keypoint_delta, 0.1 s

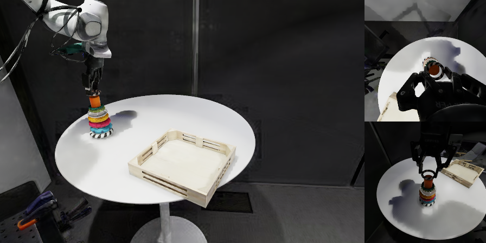R -388 315 863, -26 97 1, 8 1 100, 61. Camera 528, 0 48 88, 100 1 0

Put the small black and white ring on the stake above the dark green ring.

R499504499503500541496500460
